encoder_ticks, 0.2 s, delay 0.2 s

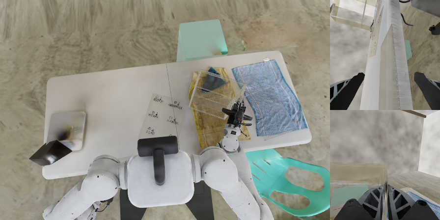R joints -148 -58 110 -130 32 -15 -33, 336 -437 307, 90 -43 3, -43 -90 2, 3. L joints 137 -41 -51 -60 68 -12 80, 28 269 15, 75 -62 -23, -33 -4 -94, 82. Camera -31 -19 1291, 32 -2 -95, -9 -100 -1
367,1389,3302,564,2409,1881,1675,3,3601,1578,1463,1364,2822,1907,2958,82

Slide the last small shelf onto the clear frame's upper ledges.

367,1389,3302,564,2409,1881,1675,0,3628,1614,1429,1297,2804,1900,2920,82
